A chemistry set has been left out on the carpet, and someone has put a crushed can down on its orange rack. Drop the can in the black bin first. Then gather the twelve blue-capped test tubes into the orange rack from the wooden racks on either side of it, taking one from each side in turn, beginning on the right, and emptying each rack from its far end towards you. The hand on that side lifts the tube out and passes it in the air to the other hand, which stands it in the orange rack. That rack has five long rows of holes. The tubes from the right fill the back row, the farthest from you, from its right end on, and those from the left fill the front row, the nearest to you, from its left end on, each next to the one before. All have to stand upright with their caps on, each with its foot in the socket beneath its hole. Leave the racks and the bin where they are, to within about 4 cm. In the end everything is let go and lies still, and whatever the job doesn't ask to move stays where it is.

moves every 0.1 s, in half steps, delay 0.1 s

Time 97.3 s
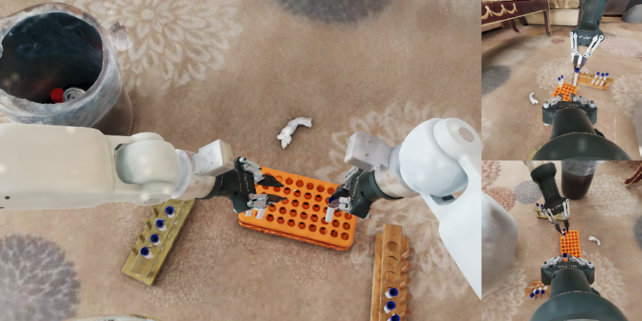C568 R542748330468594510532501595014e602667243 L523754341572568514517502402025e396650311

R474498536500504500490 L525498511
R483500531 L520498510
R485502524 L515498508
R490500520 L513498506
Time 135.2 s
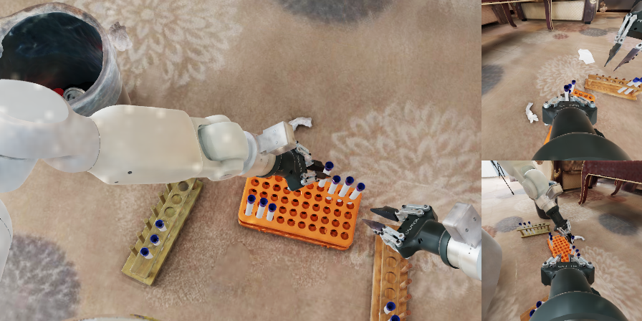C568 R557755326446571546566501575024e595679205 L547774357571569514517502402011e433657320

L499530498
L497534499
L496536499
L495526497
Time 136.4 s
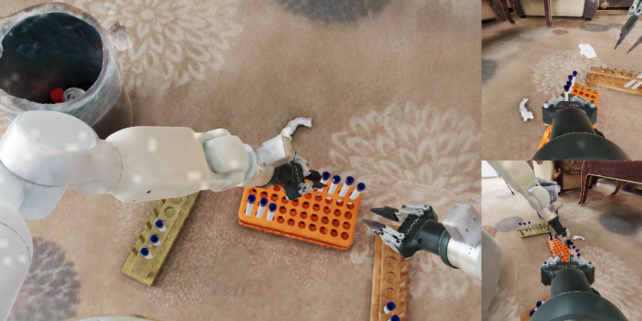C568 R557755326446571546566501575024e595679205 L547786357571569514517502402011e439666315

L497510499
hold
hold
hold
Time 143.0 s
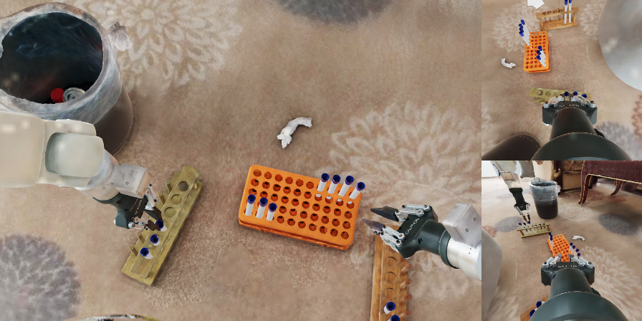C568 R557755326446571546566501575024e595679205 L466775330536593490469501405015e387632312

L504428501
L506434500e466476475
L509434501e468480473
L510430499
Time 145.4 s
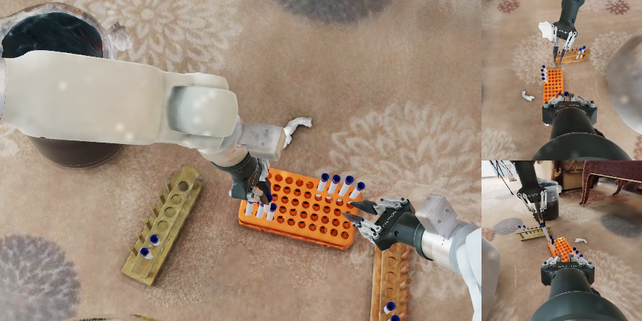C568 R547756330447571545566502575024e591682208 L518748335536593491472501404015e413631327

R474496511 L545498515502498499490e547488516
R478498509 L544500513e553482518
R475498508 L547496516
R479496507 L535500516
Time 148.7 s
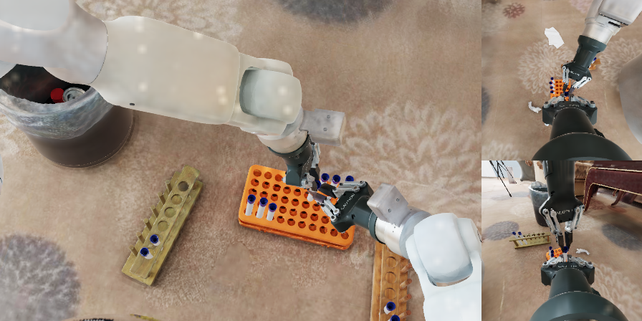C568 R533758339446567552566495575012e583688214 L537748340536593492473502404015e441618334

L500498500500500500509
Le513482502
R496504501 L487486498e501470502
R494508500 L473476501499500498500
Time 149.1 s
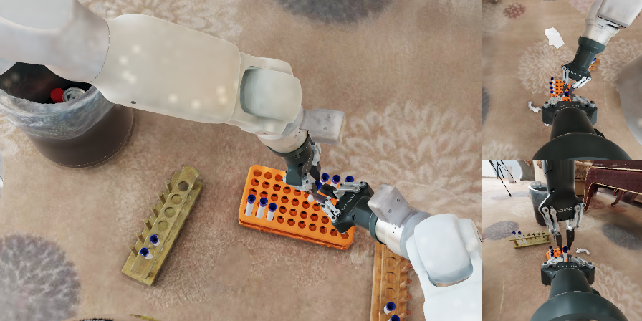C568 R533758339446567551566495575012e583688214 L537747340536593492474502404024e441617334

R487516498496500501490 L451484491499490490500
R484520495 L436500479499482484500
R484518497496500501490 L438508466496484487500
R482524497496500501490 L442514460495484485500
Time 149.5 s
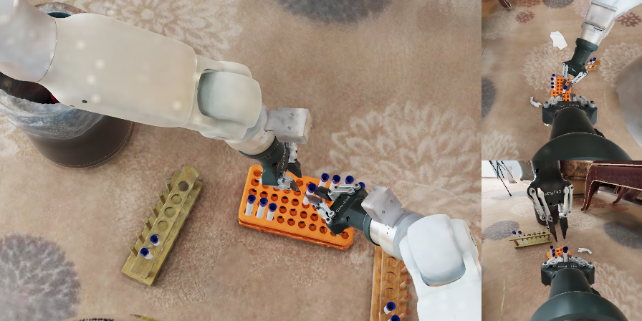C568 R531761339446567550566496575012e581688215 L527744340544590496481505402024e427615332

R475534496494500502490 L444518464497482478500
R477532495494500502490 L440526465496482482500
R478530497494500502490 L441524463495482485500
R477532499494500502490 L444518466497480480500
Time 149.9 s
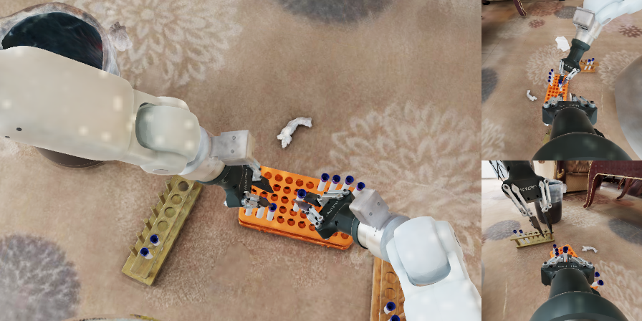C568 R526767338445569548566500575012e578690216 L517747334556583501494505400024e410620327

R476530497 L441524467496482482500
R484524497496498501490 L449524467495484485500
R489518499 L461514477497486486500
R492512501 L461516477497488491500
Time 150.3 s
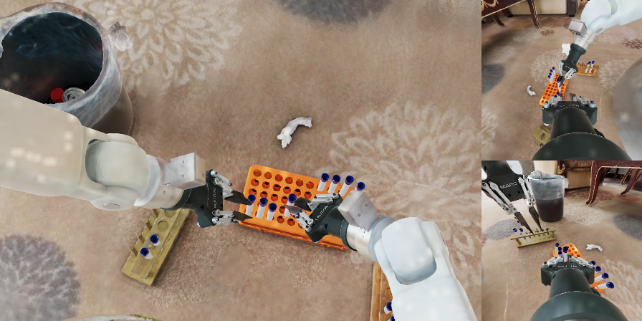C568 R523772337445569546566503575012e576691218 L508750330565576507505505400024e398624321

R491508499499500503490 L471512482497490492500
R494508500 L477510487497492492500
R494506500 L482508489498494494500
R494504502 L483508493499494496500
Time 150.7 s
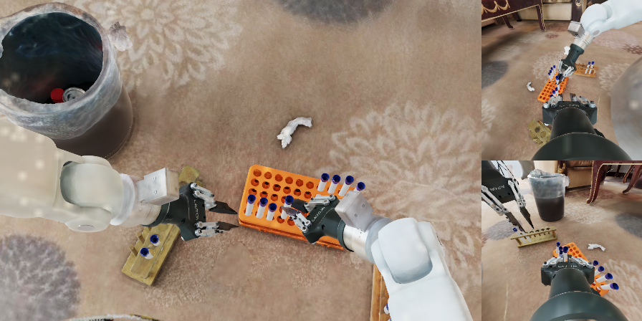C568 R521774337444569545565504576012e574691219 L502752327569571511513503401024e391626317

R494502502 L484506495499494496500
R496502501 L482508491499494496500
R496502501498500501490 L482508491499496496500
R496504501 L485508492499496496500
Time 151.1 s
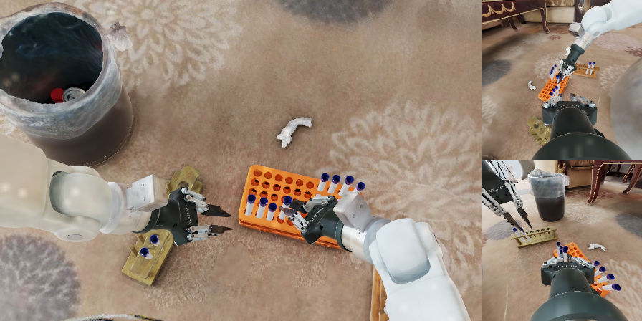C568 R521775337444569545565504575012e574691220 L499753326571569513516503401024e389627315

R496502501 L491506497e488508489
Re509496503 L494504500e493506492
Re509496503
hold
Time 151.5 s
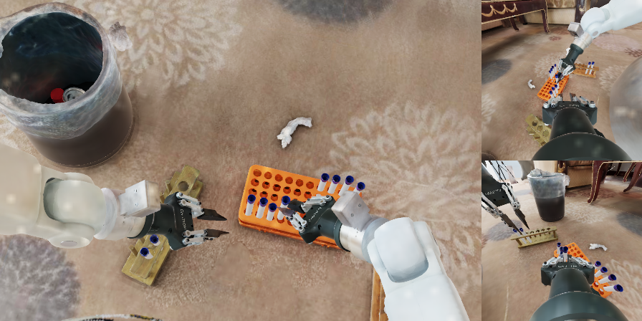C568 R520775337443569544565505575012e574691220 L498754325572568514517502401024e387628313

hold
hold
hold
R500502500501500504490
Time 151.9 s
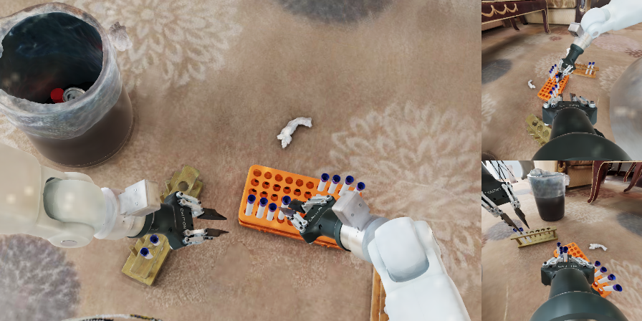C568 R520775337444570544565505576012e575691220 L498754325572568514517502402024e387628313

R504506499502500506490
R505510496503500508490
R504508499503500509490
R501516497
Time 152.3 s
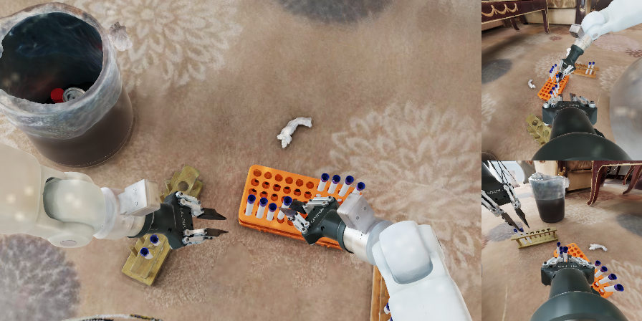C568 R520776337441567545565506576012e575691220 L497754325572568514517502402024e387628313

R497520499
R492522503499500496490
R492526503499500492490
R488526502499500490490
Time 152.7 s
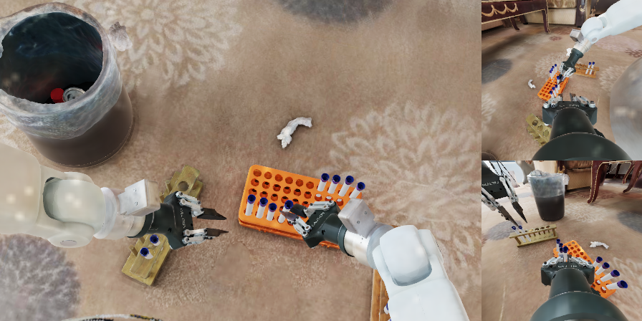C568 R521780337441567545565507575012e574691221 L497754325572568514517502402024e387628313

R491526499497500491490
R492514501e506496513
R494512502e508496512
R500514500499498498490
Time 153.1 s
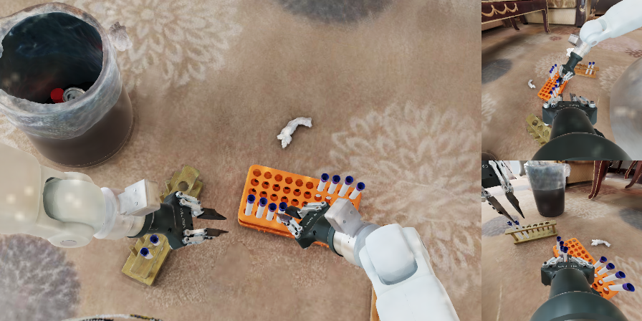C568 R520785337445571545566504575012e573692223 L497754325572568514517502402024e387628313

R497516499499500496490
R494510502
R494510500
R500514500
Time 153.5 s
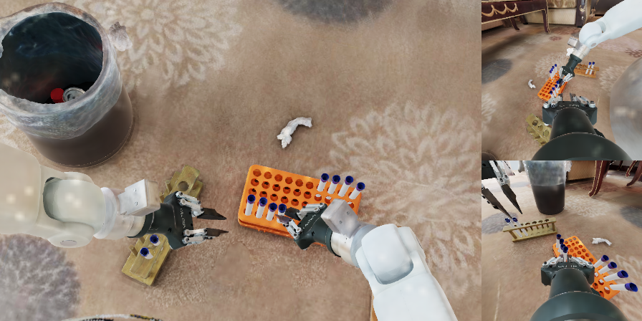C568 R520787337446572544566503575012e573691225 L497754325572568514517502402024e387628313

R498512501
R498506501
Re508496506
Re508496506
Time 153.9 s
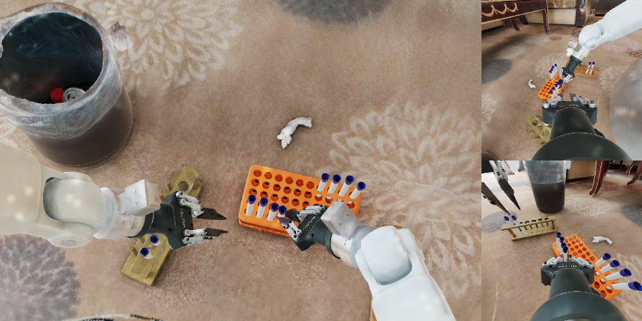C568 R520789337446572544566503575012e572691225 L497754325572568514517502402024e387628313

hold
hold
hold
R498500501500500500514
R498500501500500500514
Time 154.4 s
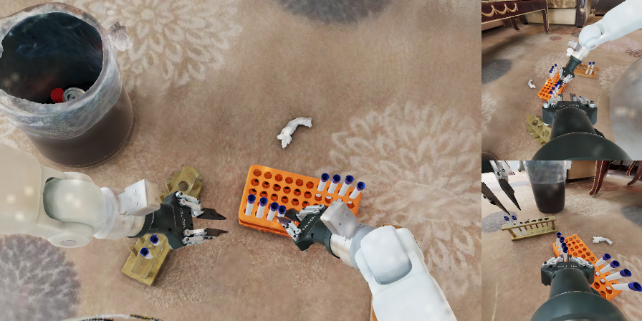C568 R520789337446572544566503575012e573691226 L497754325572568514517502402024e387628313

R500498500500500500512
hold
R510486492
R516474486
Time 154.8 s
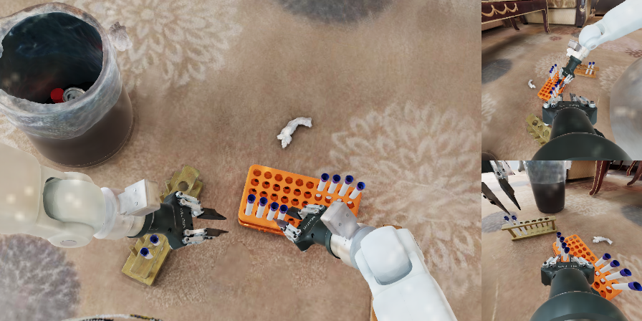C568 R520789336446572544566503575024e574691225 L497754325572568514517502402024e387628313

R536450469499492496500
R551430456497486491500
R562420452495480485500
R558420447494476483500
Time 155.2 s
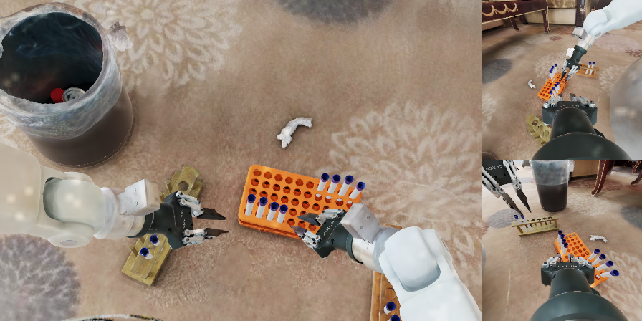C568 R529779329447576538561502579024e584687219 L497754325572568514517502402024e387628313

R556440452497478484500
R550460454498482488500
R547474451494482489500
R530482469497488491500
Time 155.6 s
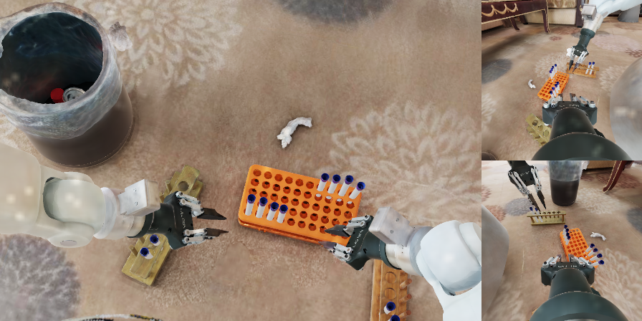C568 R540770320450581530551500586024e595679215 L497754325572568514517502402024e387628313

R531488473499490492500
R538494456495486491500
R556498446494486487500
R534494468497490492500
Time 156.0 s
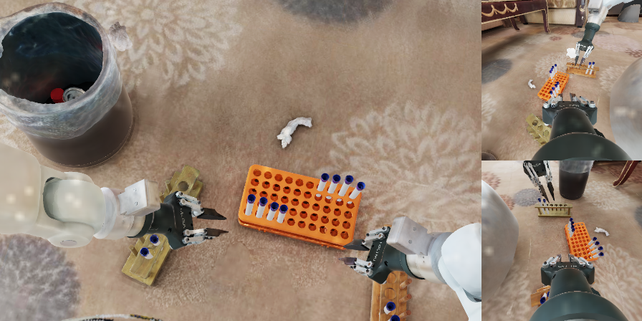C568 R550767311454586521542500591024e602673212 L497754325572568514517502402024e387628313

R531496466497488492500
R540500455497486491500
R554500448496486489500
R532500464496490493500
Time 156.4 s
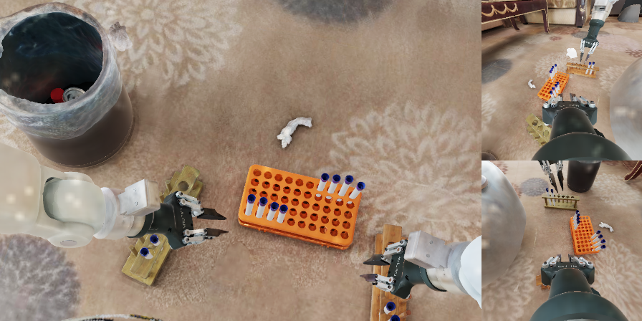C568 R559767303458590516534499594024e607668210 L497754325572568514517502402024e387628313

R525504468496490493500
R527506468497488492500
R534506468497490492500
R525506473496492495500
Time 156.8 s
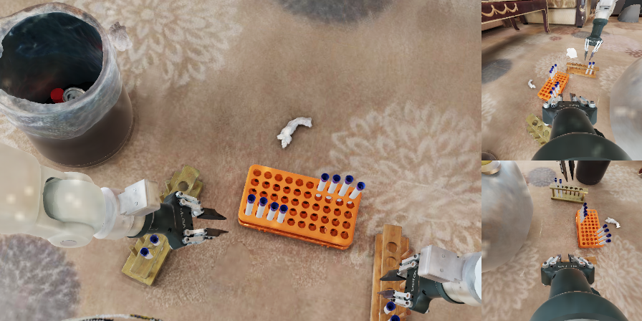C568 R565767297462592511527500596024e610664208 L497754325572568514517502402024e387628313

R518506477496494495500
R515504482499496496500
R512502485499496498500
R508504487499496498500
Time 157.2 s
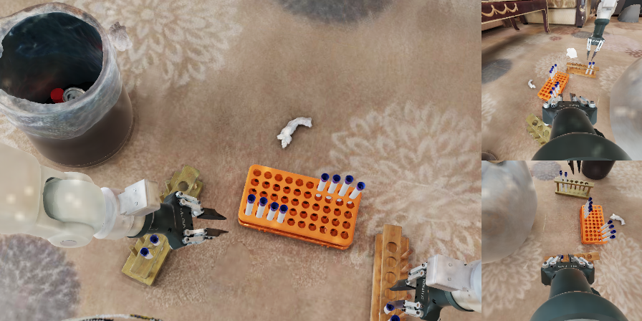C568 R569768293465593508524500597024e612662207 L497754325572568514517502402024e387628313

R508504487499496496500
R510506486
R508504487497496499500
R507504489
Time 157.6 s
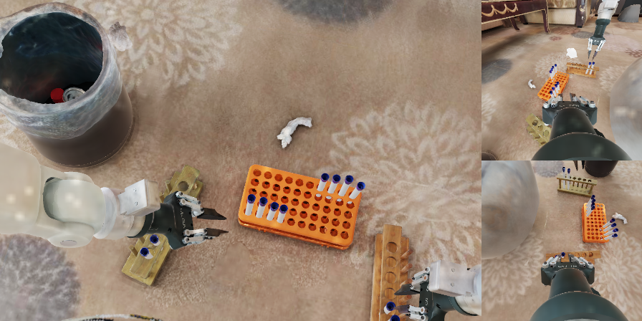C568 R571769291466594507521500598024e612661206 L497754325572568514517502402024e387628313

R506502494
R503502497
hold
hold
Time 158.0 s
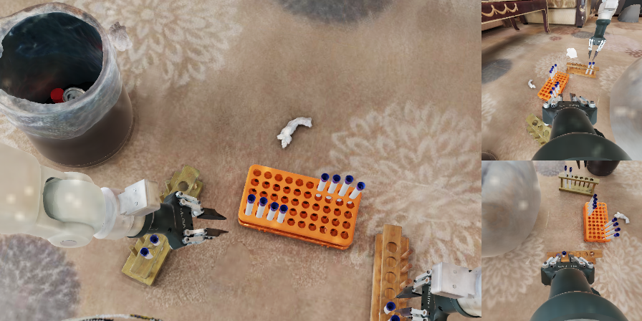C568 R572769290466594506521501598024e613661206 L497754325572568514517502402024e387628313

hold
R497510499
R494520500
R489528499
R489532499
R489528499
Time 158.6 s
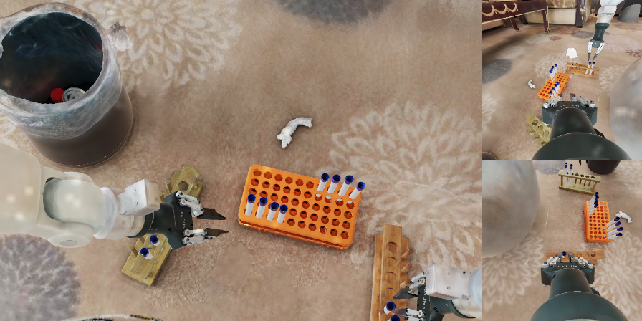C568 R571773290467594506520501598024e611663207 L497754325572568514517502402024e387628313

R489524499
R494514500500500500475
R497506499500500500475
R500502500500500500484
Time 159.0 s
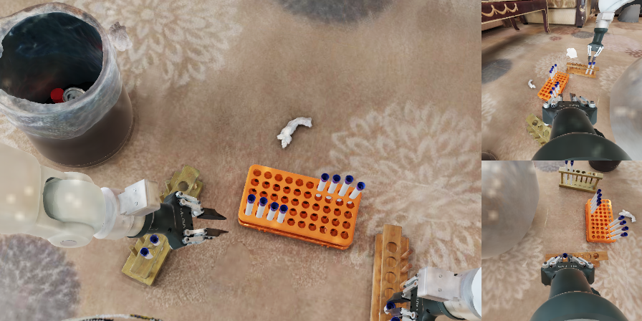C568 R570777290466594506520501598016e610665208 L497754325572568514517502402024e387628313

R500502500500500500486
R500484500500500500486
R500466500500500500486
R499440503
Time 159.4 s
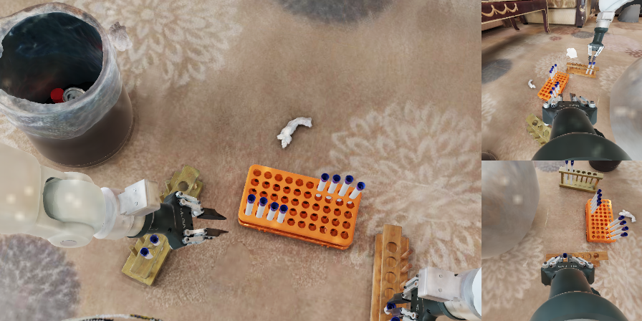C568 R570777290467594506520501598014e610664207 L497754325572568514517502402024e387628313

R497426503
R498430507
R496430508
R493426504
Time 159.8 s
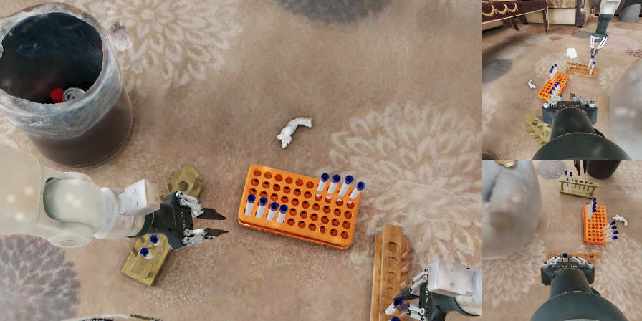C568 R570763290467594505521502598014e614659205 L497754325572568514517502402024e387628313

R494426506
R469442508502502499490
R444456510502506499490
R425460510e485526507
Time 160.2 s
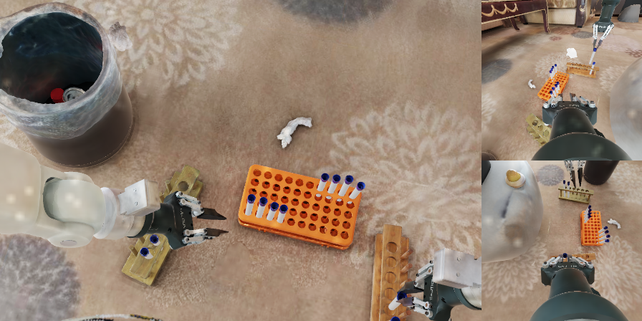C568 R567752291468594506523501597014e616656205 L497754325572568514517502402024e387628313

R431476527501502502490e477540525 L503500503
R437488546 L506500506
R445496556501504502490 L509500509
R466498537 L507500508
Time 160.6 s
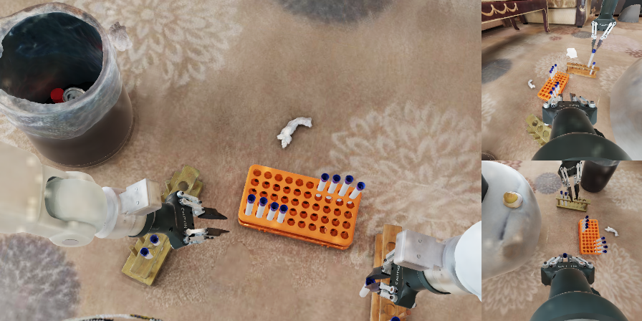C568 R554748297467594507525501597014e612662210 L498754326572568514517502402024e388628314

R471498539500502500490 L513498515
R469500553499504498490 L520500521
R459496566 L527498529
R473498545 L518498521
